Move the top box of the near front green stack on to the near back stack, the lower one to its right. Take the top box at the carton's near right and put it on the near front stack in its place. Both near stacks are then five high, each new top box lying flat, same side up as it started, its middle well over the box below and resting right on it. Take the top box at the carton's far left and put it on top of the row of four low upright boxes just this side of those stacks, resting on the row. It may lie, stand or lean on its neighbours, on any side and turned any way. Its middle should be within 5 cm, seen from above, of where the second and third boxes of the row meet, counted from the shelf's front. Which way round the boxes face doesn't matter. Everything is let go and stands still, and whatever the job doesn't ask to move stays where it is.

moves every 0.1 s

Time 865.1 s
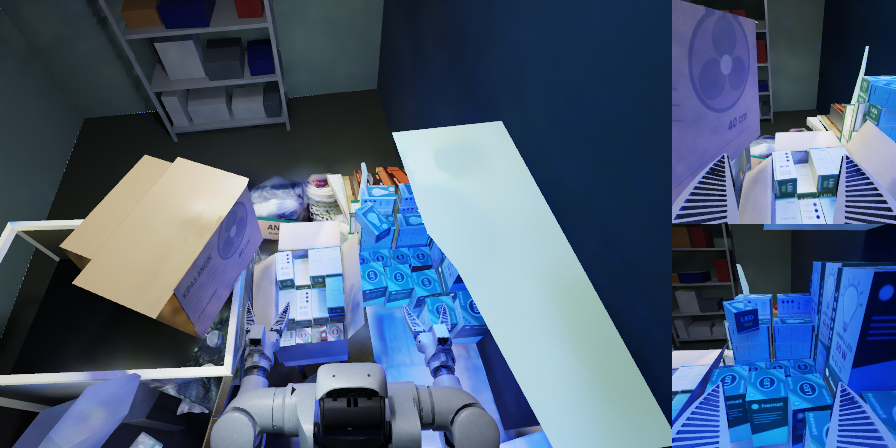C557 R565795357497538593600501503119e548741199 L435790361500532595600502499119e437741196

R496501514500497500500
R491501527500494500500
R487498537500492500500
R487496540501491500500
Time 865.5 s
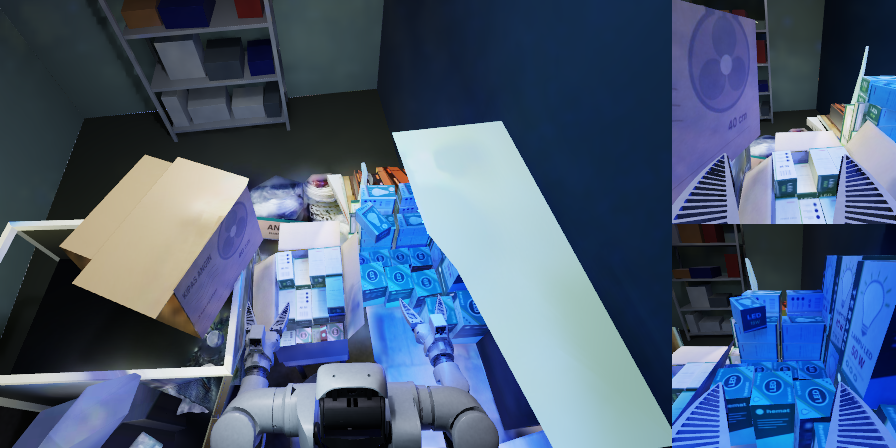C557 R562797365491540591600501509119e553755206 L435790361500532595600502499119e437741196

R487495541501491500500
R487497540501492500500
R487496540501492499500
R488497539501491499500
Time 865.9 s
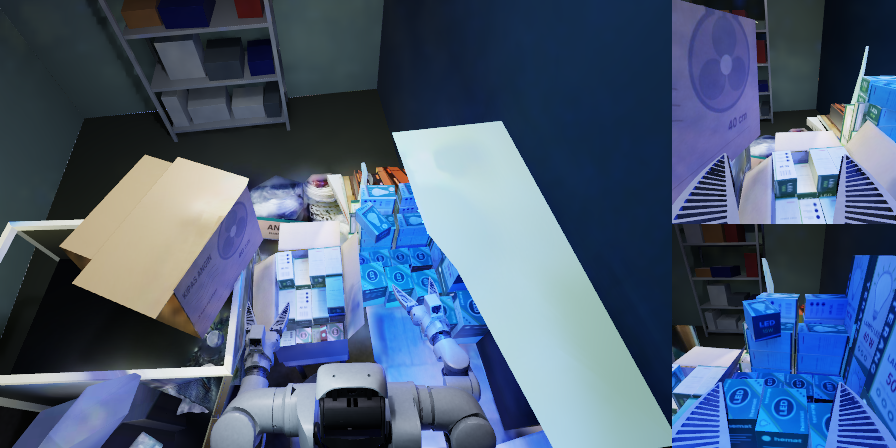C557 R557797379481540590598501520119e561774223 L435790361500532595600502499119e437741196

R489497539500491500500
R489498539500492500500
R489497540501492499500
R487497539501492499500
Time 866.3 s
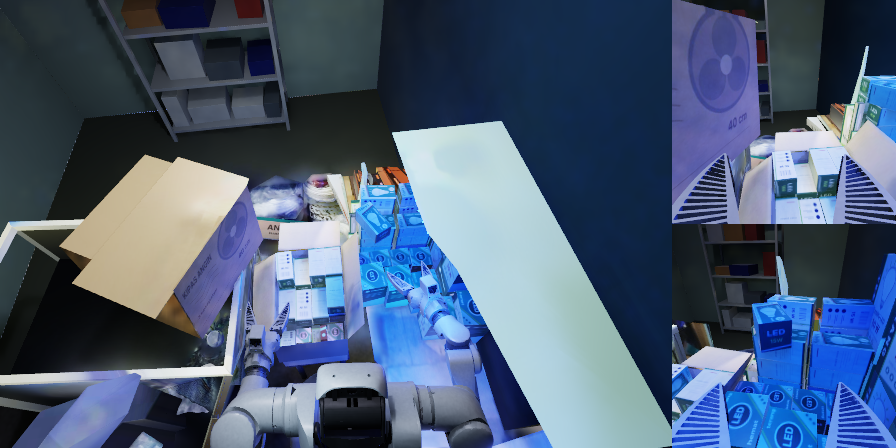C557 R553798394471540587595500531119e569785243 L435790361500532595600502499119e437741196

R487498539500491500500
R487498538500491500500
R488497538500492499495
R489497535500493499495
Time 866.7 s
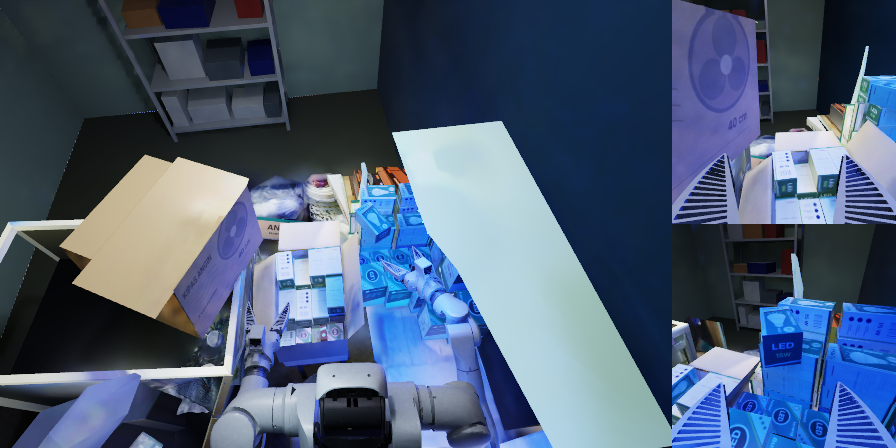C557 R548798408462541583591500542117e576788262 L435790361500532595600502499119e437741196

R491497530501494500500
R493497524501494500500
R495497515500496500500
R496497512500497500500
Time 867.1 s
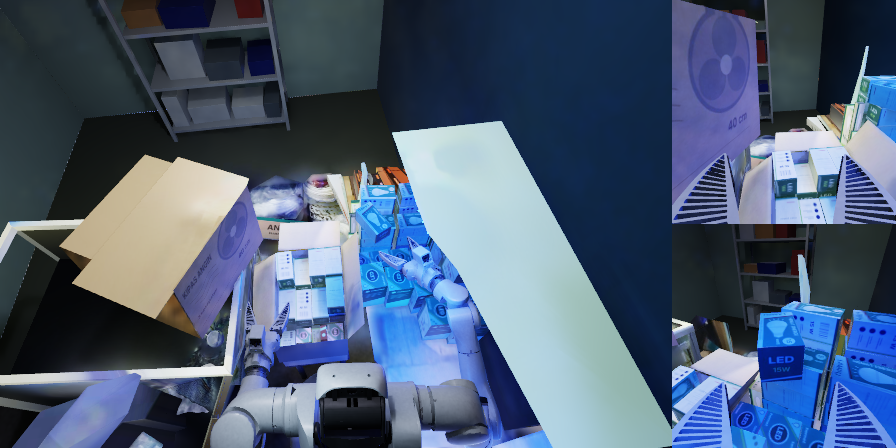C557 R546798417456541580587500549114e580788274 L435790361500532595600502499119e437741196

R494499511
R495499511500497500500
R495498510
R496498508
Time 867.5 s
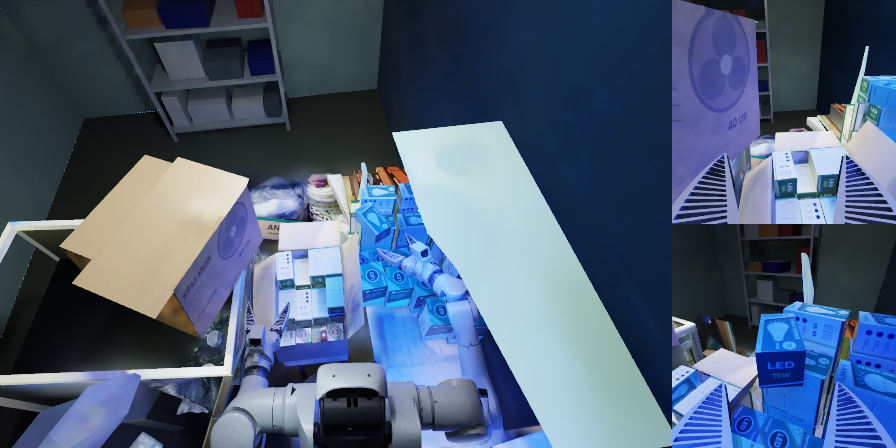C557 R544798421454542578586500551114e581788279 L435790361500532595600502499119e437741196

R496498507501498500500
R497498506
R497499506
R497499506500498500500
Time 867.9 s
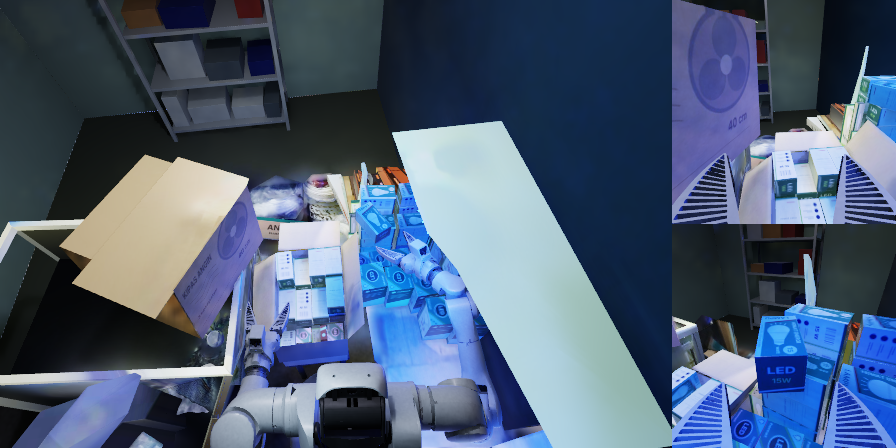C557 R543798423453541578585499552114e581787281 L435790361500532595600502499119e437741196

R498499505e505498508
R499498503
R499498501
R499499501
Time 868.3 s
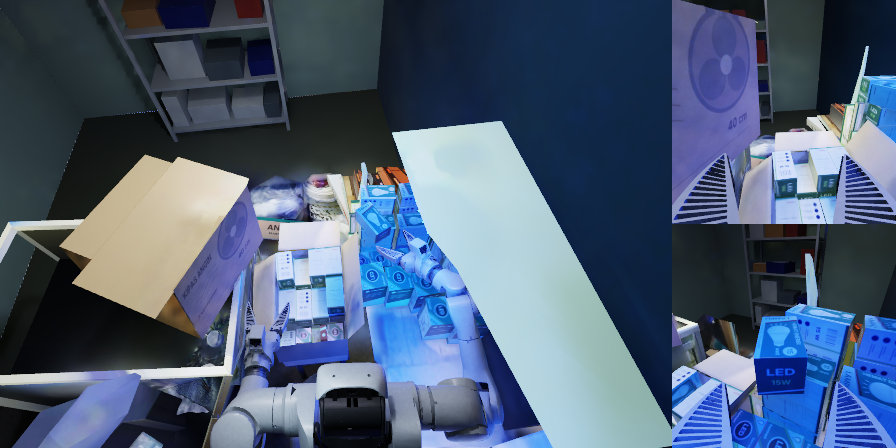C557 R543798424452542577585499553114e582787283 L435790361500532595600502499119e437741196

R499499501
R499499501
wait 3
R496503506
R492506512
R491508519
R491509522
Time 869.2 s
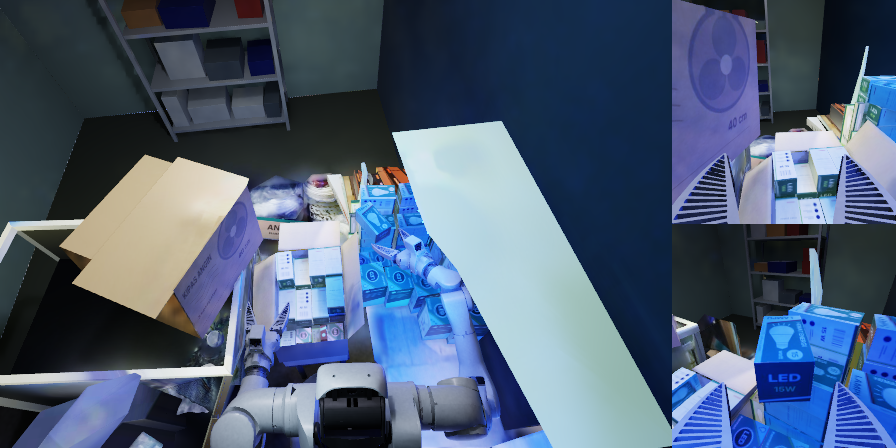C557 R539801429451542577584500554114e580787286 L435790361500532595600502499119e437741196

R492508521
R493507519
R497503512
R498503510
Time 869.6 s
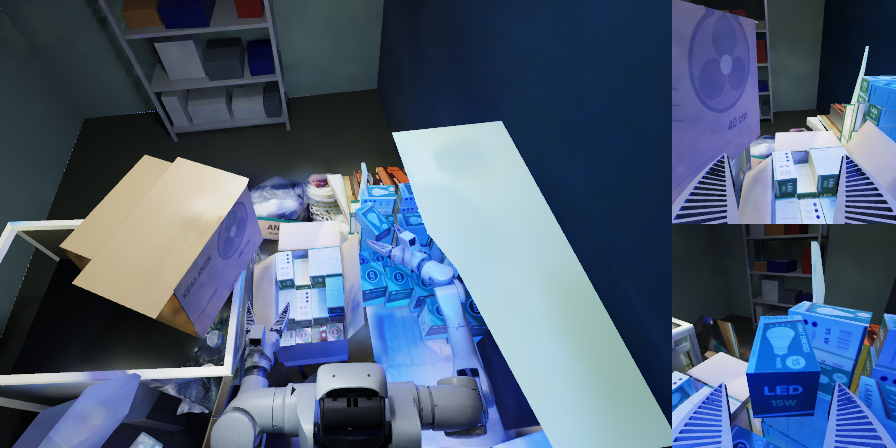C557 R536804434451541577584500554114e578787290 L435790361500532595600502499119e437741196

R497504511
R497504509
R500501505500501500495
R501500502500500499495
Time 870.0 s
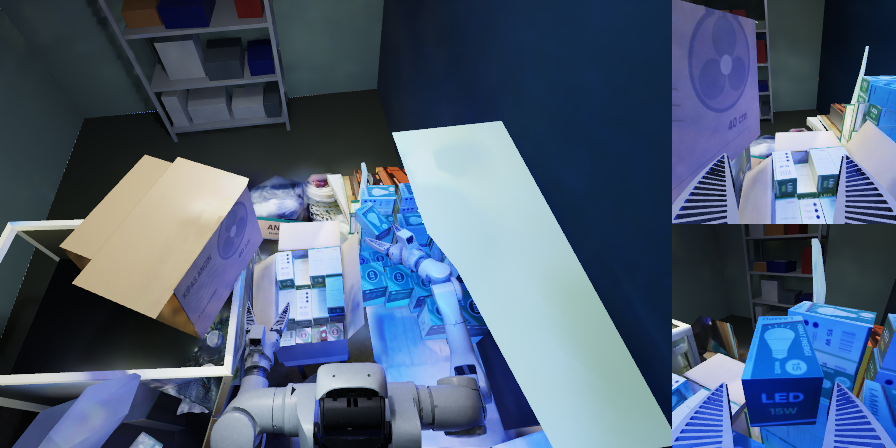C557 R534805437451541577584500554110e577787292 L435790361500532595600502499119e437741196

R502501501500500499490
R502502500500500499490
R502502500500500500490
R502501500500500500490
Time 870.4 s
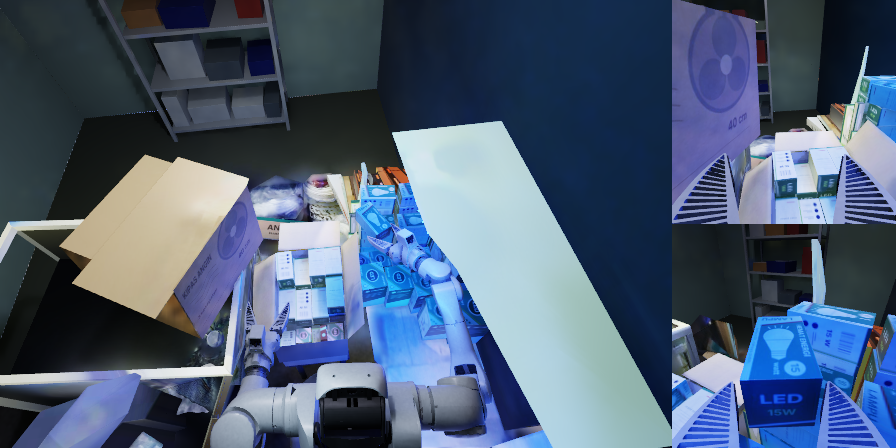C557 R534805437451541577584500554096e577786293 L435790361500532595600502499119e437741196

R501501500500500500490
R501501500500501500490
R501500500500500500490
R501500499500500500490
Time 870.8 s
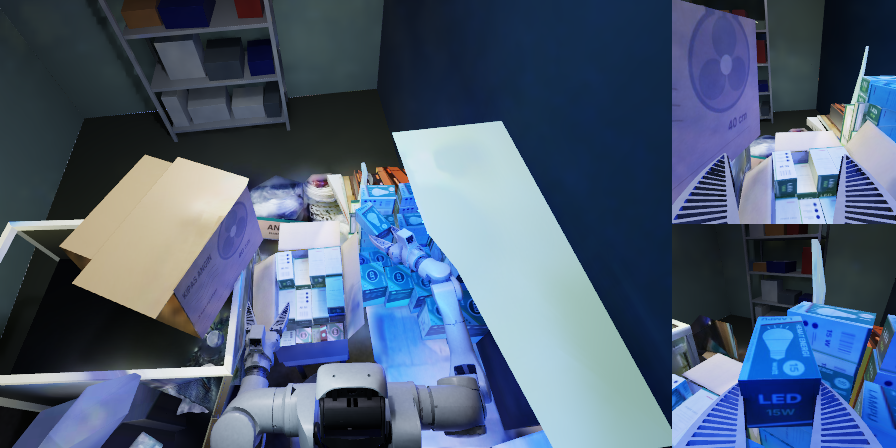C557 R534805437451541577584500554077e577787292 L435790361500532595600502499119e437741196

R501501499500500500490
R500501500500500500490
R500500500500500500490
R500500500500500500495
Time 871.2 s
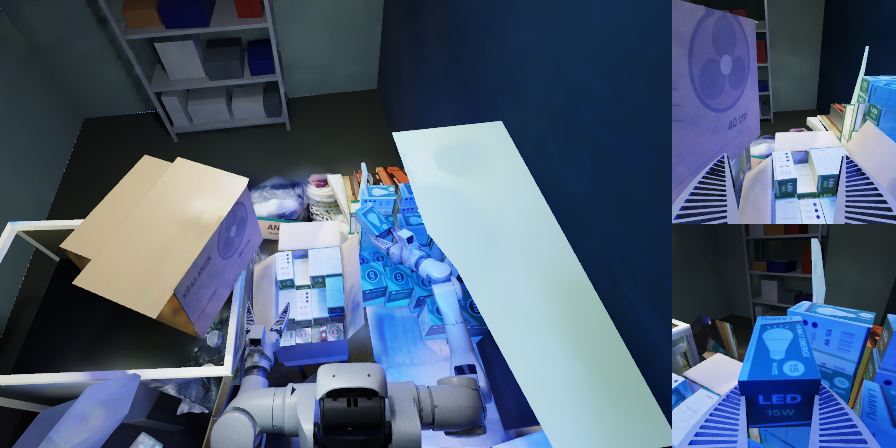C557 R535805437451541577584500554074e577787292 L435790361500532595600502499119e437741196

R500500500500500500495
R500496500500500500495
R500491500500500500505
R500487500
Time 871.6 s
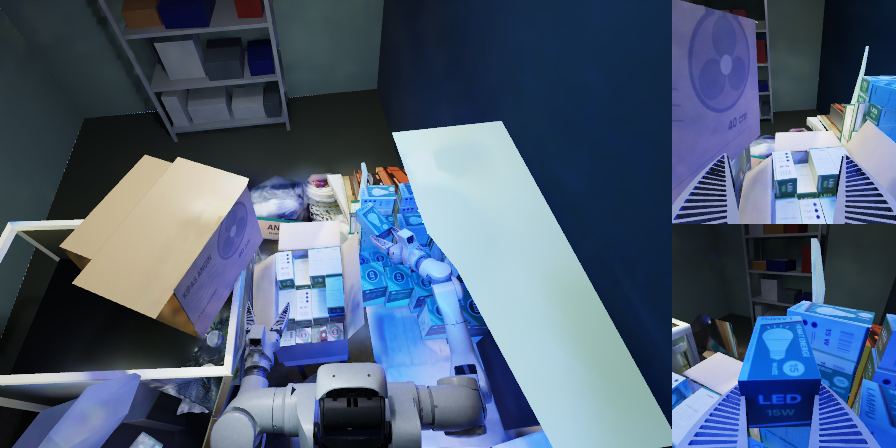C557 R535804437452542577585500553074e577786293 L435790361500532595600502499119e437741196

R499484502
R498488502
R499492501
R499495501
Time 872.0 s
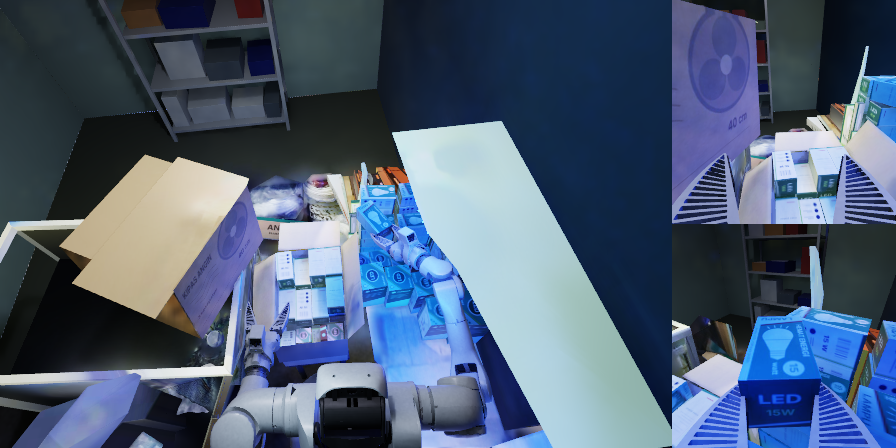C557 R535802437452542577585499553074e577786294 L435790361500532595600502499119e437741196

R498496501
R498497501
R498497501
R498498500
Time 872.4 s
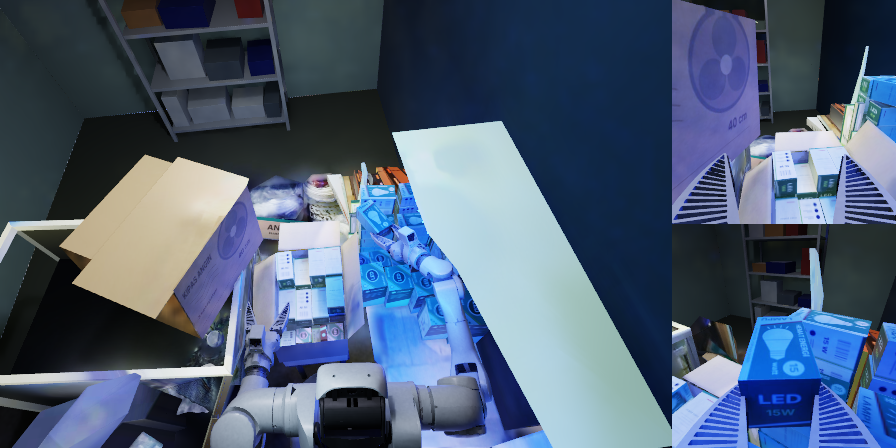C557 R535801437452541577585499553074e577786294 L435790361500532595600502499119e437741196

hold
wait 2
R504499499500506500500
R509499498500511500500
R514502496500516500500
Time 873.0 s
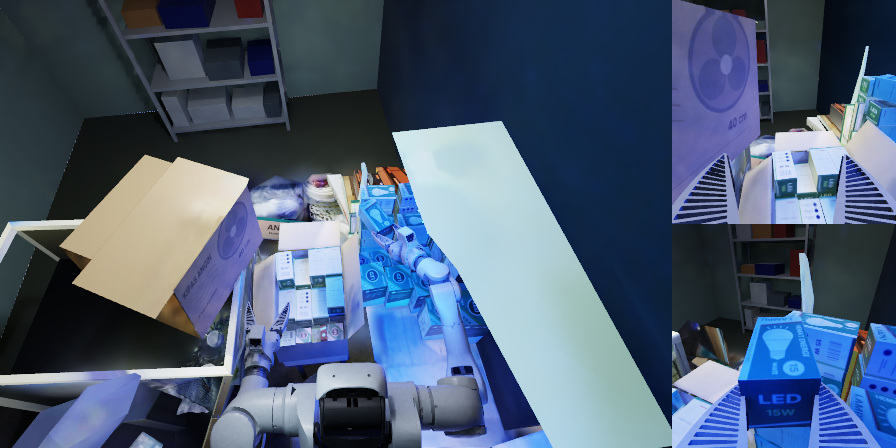C557 R536799437457541580588499547074e574787292 L435790361500532595600502499119e437741196

R517503495500520500500
R516503494500521501500
R513504494500520502500
R514504495500520501500
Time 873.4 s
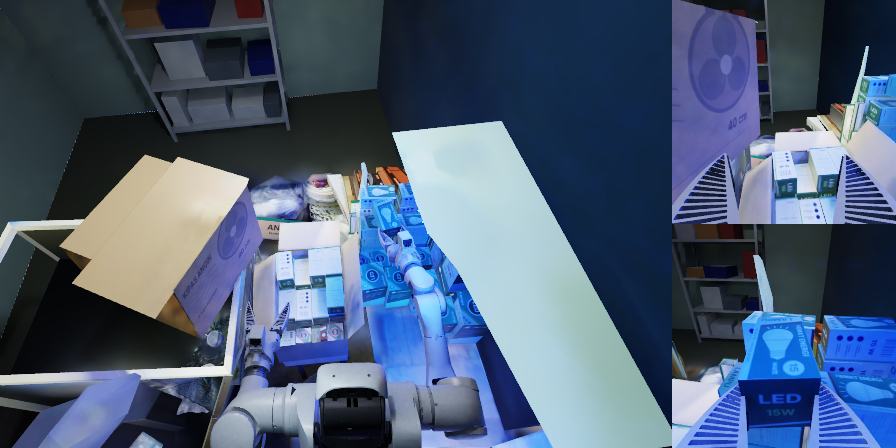C557 R544799437484540590598499517074e557790285 L435790361500532595600502499119e437741196

R514504496500520501500
R515503498500520501500
R515502499500520501500
R515503501500520501500
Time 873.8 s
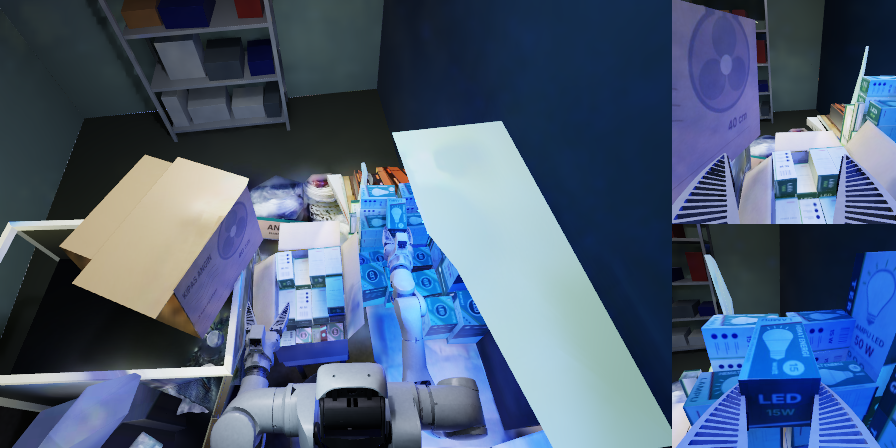C557 R550800436510539591599500489074e540787283 L435790361500532595600502499119e437741196

R515503502500520501500
R514500505500520501500
R514499507500520500500e476487518
R513498509501520500500e483487524
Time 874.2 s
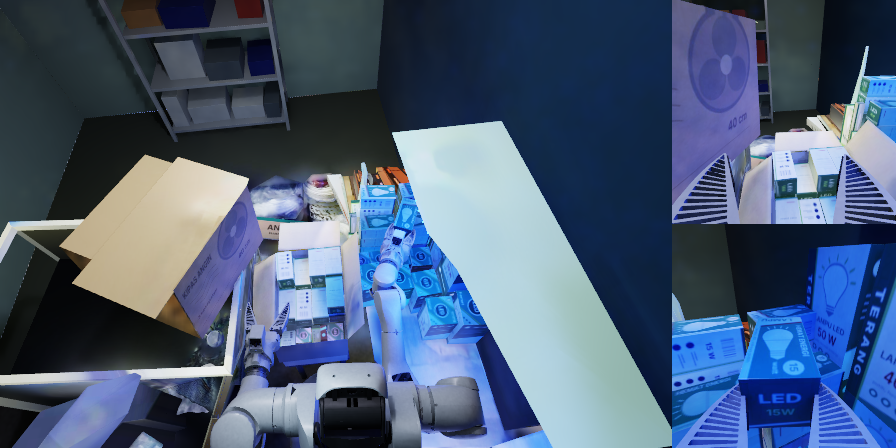C557 R557801438536540585592499461073e528782287 L435790361500532595600502499119e437741196

R514497511501520500500
R511498512501518501500
R511499510501516500500
R509499508500513500500e495487526
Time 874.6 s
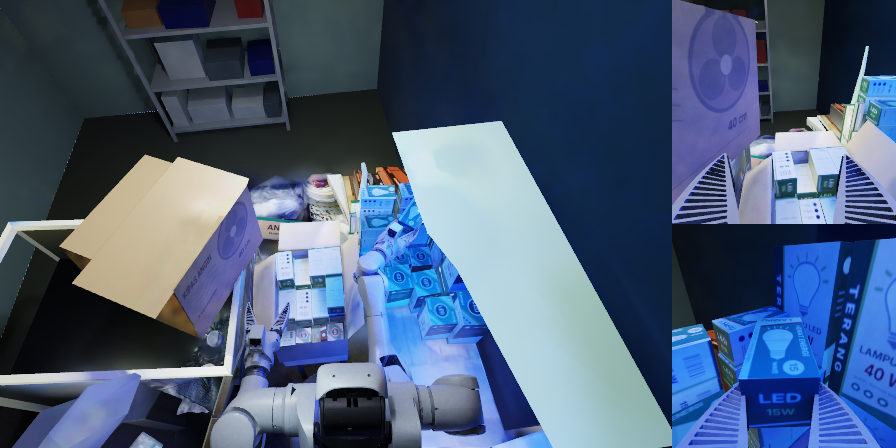C557 R561801442553539575582500442073e521776296 L435790361500532595600502499119e437741196

R506501506500509500500e501493520
R505501506501505499500
R503503504501504500500
R504504502500504500500
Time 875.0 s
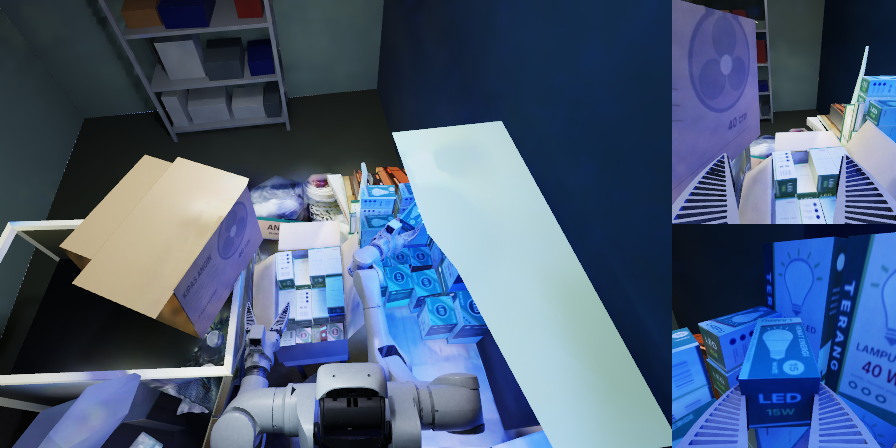C557 R562803444560539570575500434073e521773302 L435790361500532595600502499119e437741196

R503503502500503500500
R503504501500503500500
R504504501500503500500
R502502501
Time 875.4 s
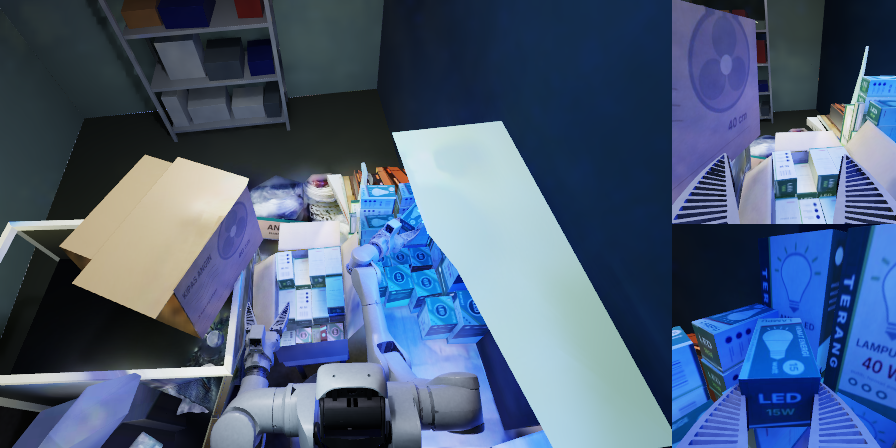C557 R563804445562539568573500432073e520772304 L435790361500532595600502499119e437741196

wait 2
R502500499
R502500498
R501500499
hold
R501500499500501500526
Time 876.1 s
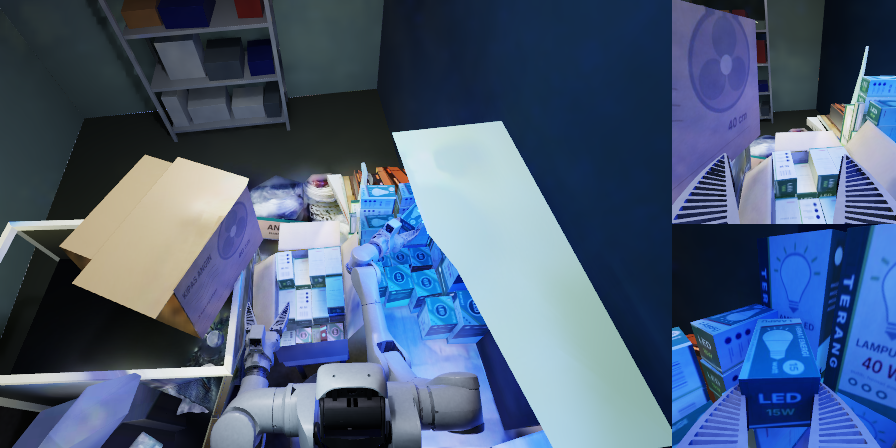C557 R563804445563539567573501431077e520771305 L435790361500532595600502499119e437741196

R501500499500501500526
R500500500500500499517
hold
hold
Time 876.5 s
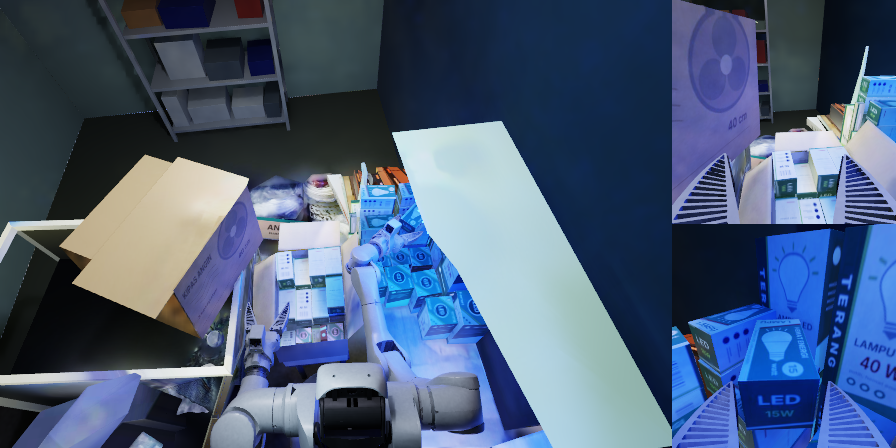C557 R564804445563539567573500431098e520771304 L435790361500532595600502499119e437741196

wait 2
R493490494500498500500
R487480488500496500500
R484478483499495501500
R484480482499495501500
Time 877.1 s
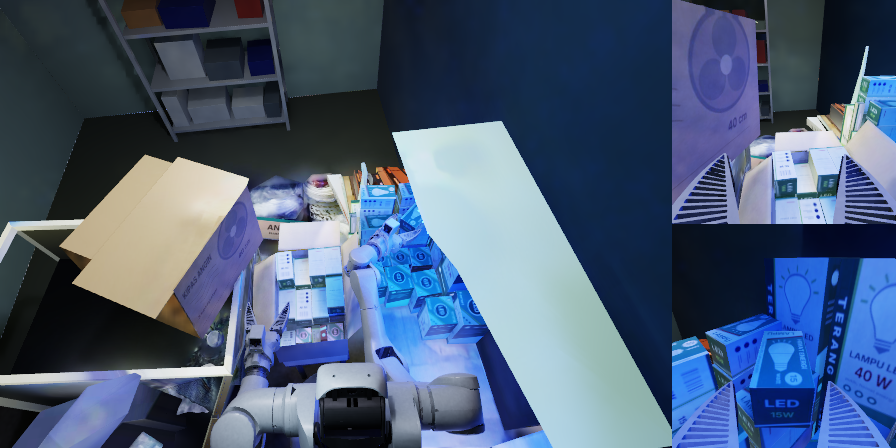C557 R560797441560539570575500434098e519772300 L435790361500532595600502499119e437741196

R490490489499497500500
R497500495
R499503498
R499503499
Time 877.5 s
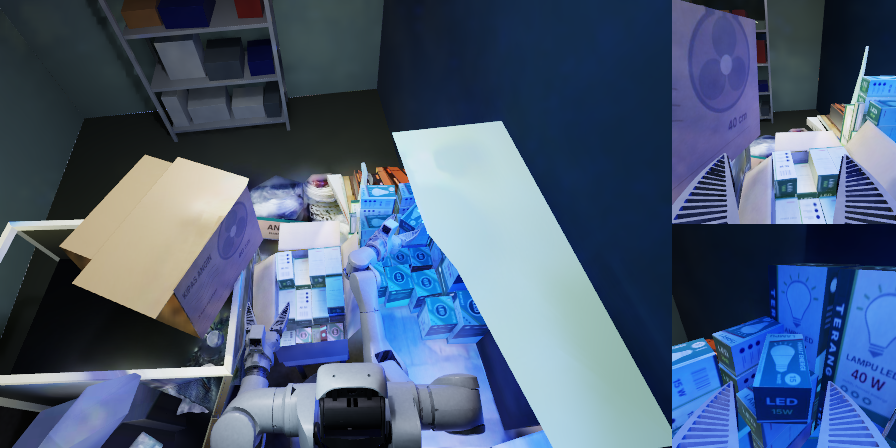C557 R558794439559539571577500436098e518773297 L435790361500532595600502499119e437741196

R499502499
R499502499
R499502499
hold
hold
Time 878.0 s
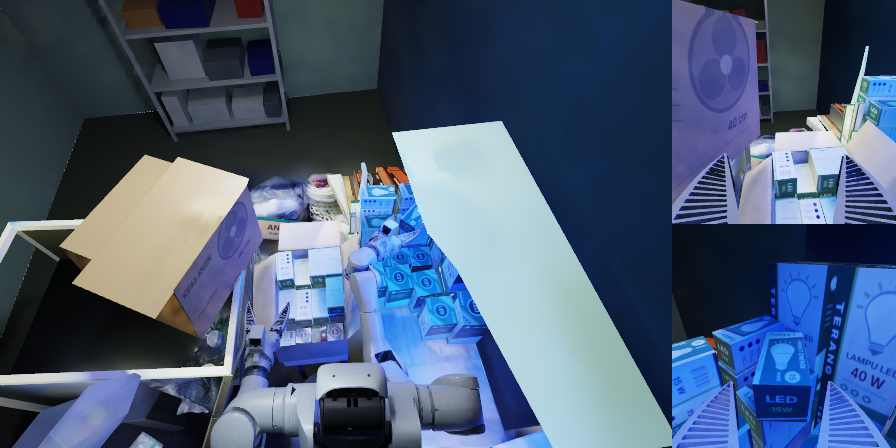C557 R557794438559539571577500436098e519774296 L435790361500532595600502499119e437741196

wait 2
R501499485501495500500
R503497471501490500500
R507503474500493499500
R505505474499492499500 L507506504499500500500
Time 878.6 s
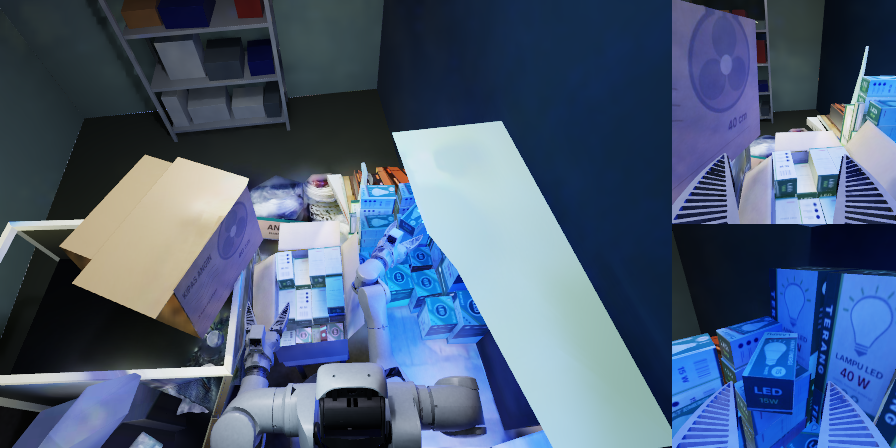C557 R559792430551538577583500445098e523779285 L436790361500533595600502499119e437741196

R502502469500489500500 L513512509497500500500
R505501461500488500500 L515516511496501500500
R503503473500492500500 L510509508
R503503473500492499500 L513511511498501500491
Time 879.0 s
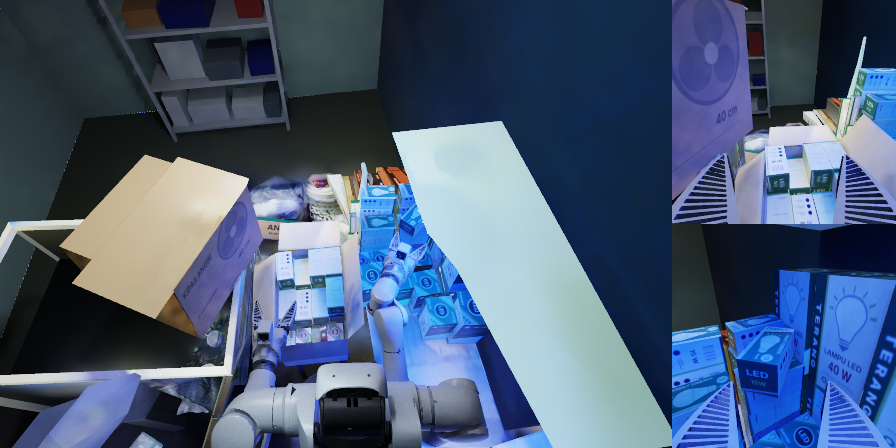C557 R560792419540537584590501456098e531785271 L441795365501536593600501498116e436749201

R501501469500489500500 L520520514496500500491
R504500462500487499500 L523523517495501500500
R505501473500492499500 L515514512497501501500
R504502473500492499500 L514513513497501501495
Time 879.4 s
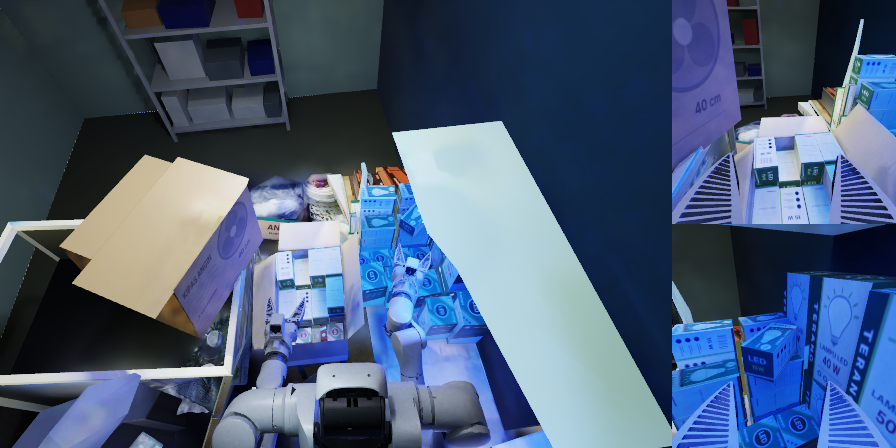C557 R562791407528536589595500470098e542787256 L449802370502542591600501497108e436761208

R503500468500489500500 L519519515496500500495
R504499462500487499500 L523522518496500500500
R501501474500492499500 L514514513
R501501473500492500500 L514514513497501501494
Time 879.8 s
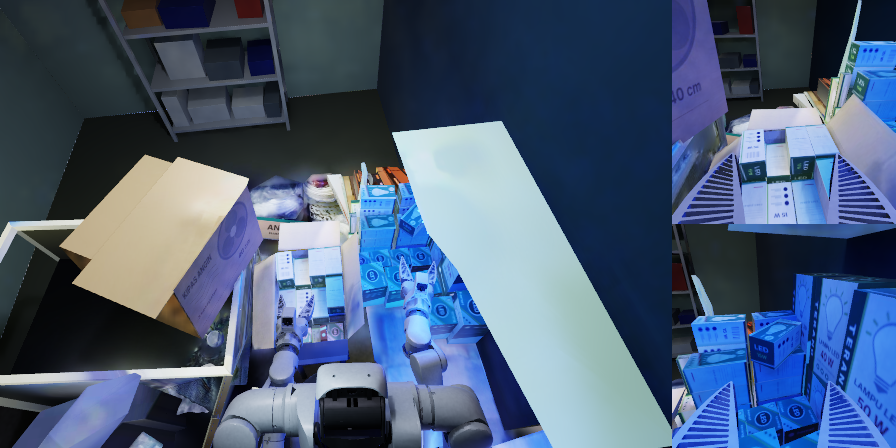C557 R563790396516535592599500483098e553783240 L456809375503546589600500497102e437770217

R502499468501489501500 L519519514495501501494
R503499461501487500500 L522522517495501500500
R499503472500491499500 L513513513
R498503477499493500500 L514514513497500500494
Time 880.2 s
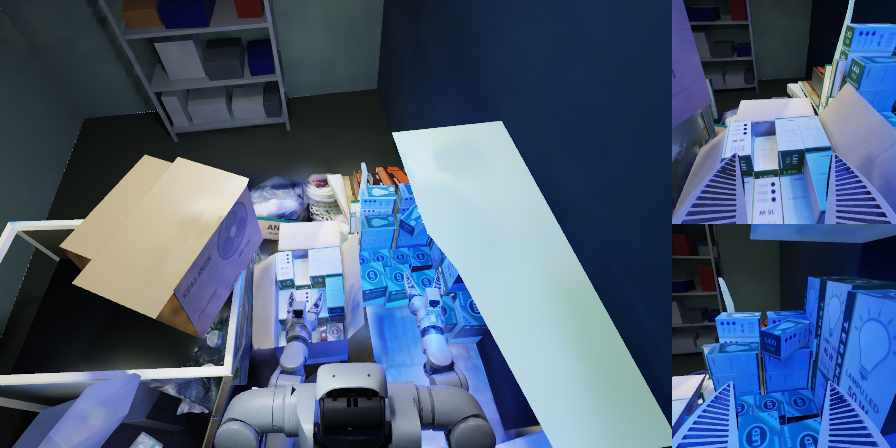C557 R565789384503534594600500497098e562774224 L464817380504551586600499495096e441778227

R501500478500492500500 L519520515495500501494
R501499474500492500500 L523523518495500501500
R500501482500495500500 L514513513
R499502492 L513515510497500500500
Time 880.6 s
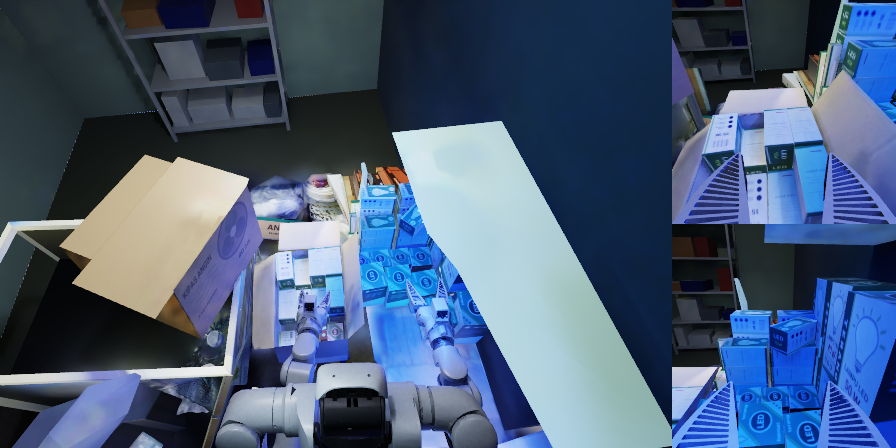C557 R566789377496533594600499505098e566766215 L471823385505555583600499495090e445783236

L517523511496500500500
Re508499500 L521527513495499500500
Re509500501 L513517509497499500500
L512518507497499500494
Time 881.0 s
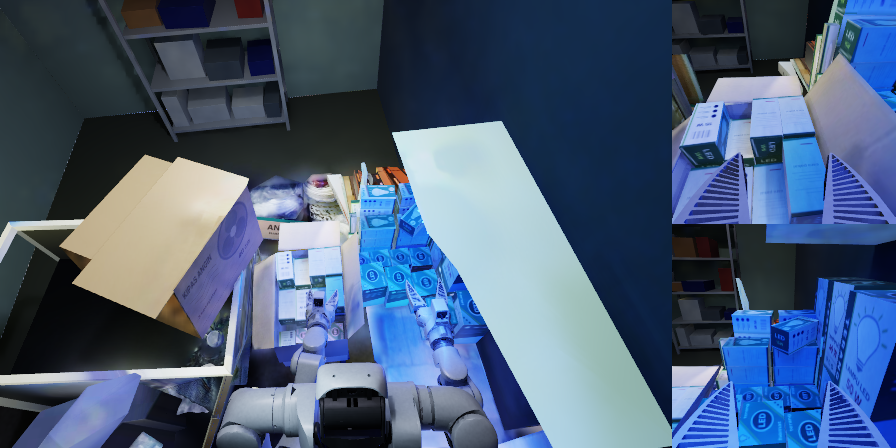C557 R565789377495533594600499506098e568765214 L478833389504560580600499496089e450786244

L513524506497499501494
L515524506497499501500e504505516
L512519506498499500500e501504515
L508509505
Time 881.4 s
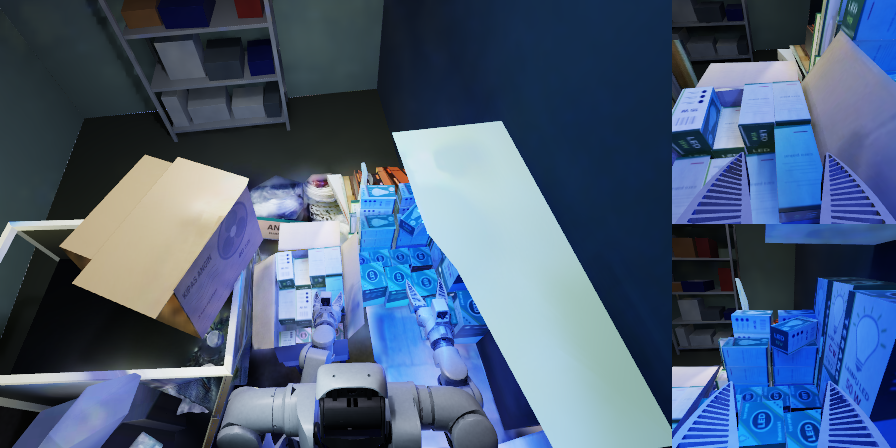C557 R565789377495533594600500505098e568765214 L482842390503564577600499497084e452787248

L506508503499499500500
L506510502
Re507500501 L507510502499499499500e498502507
Re508500501 L505507501e495502507
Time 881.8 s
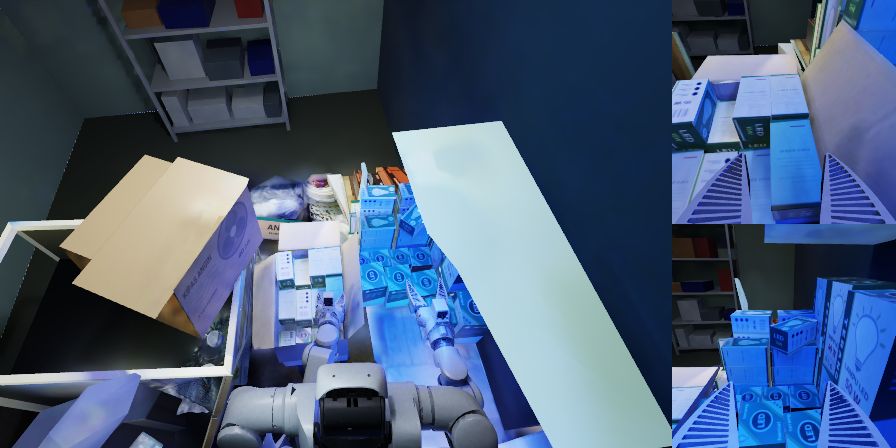C557 R566789377495533594600500505098e569765214 L484846391502565576600499499084e453788250

L504505502
L504505501499500500500
L504504501
L505505501
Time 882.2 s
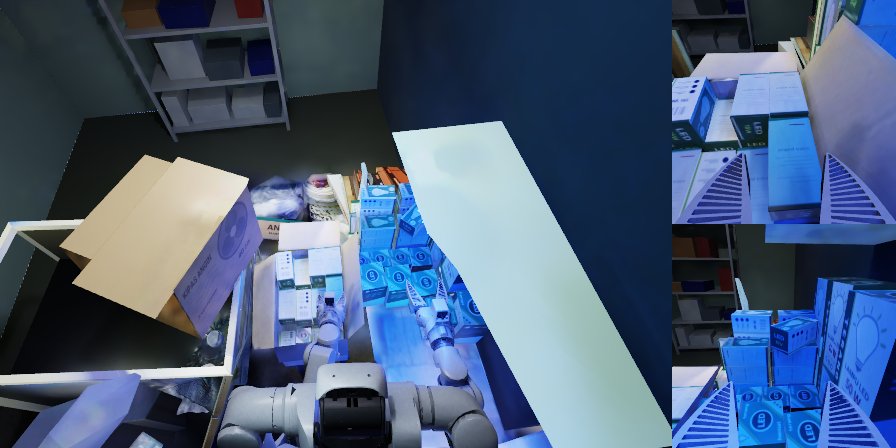C557 R565789377495533594600500505098e570765214 L485848391501565576600499499084e452788252

L505506500e495502506
L504503501e494502506
L501501501
Re506500501
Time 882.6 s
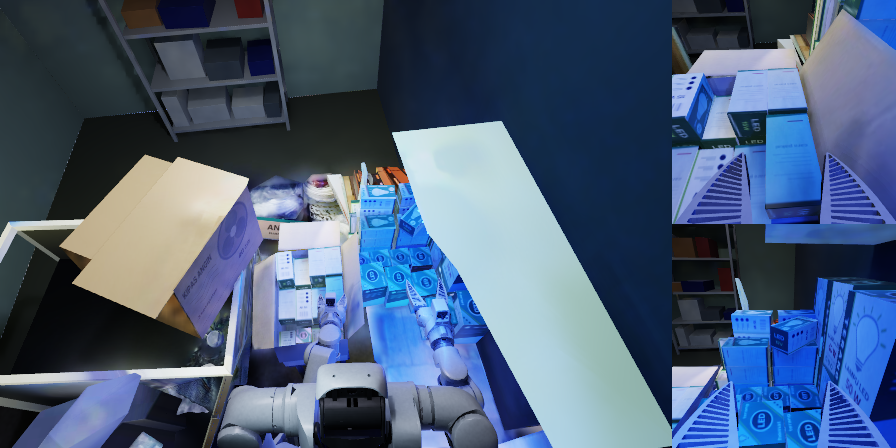C557 R565789377495533594600500505098e570765214 L486849391501566575600499499084e451789253

Re506500501 L502500501
L502500500
L502499501
hold
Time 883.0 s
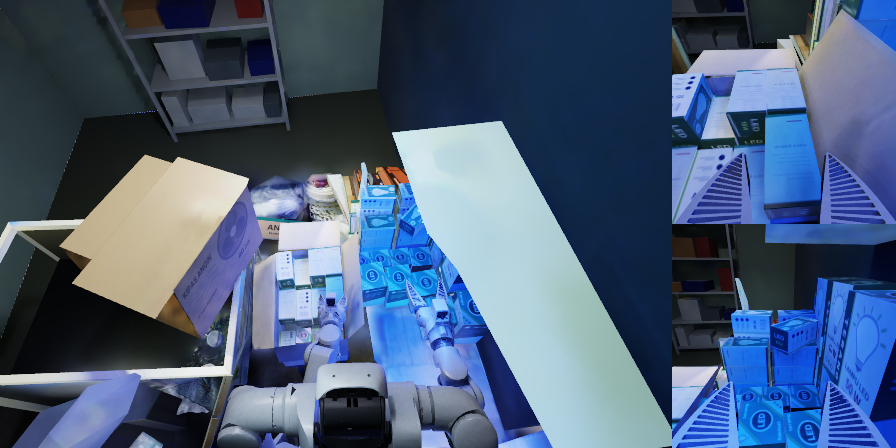C557 R565789377495533594600500505098e571764214 L486849391502566575600499499084e451789253

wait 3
L501505503
L501510506
L499512508
L499511509
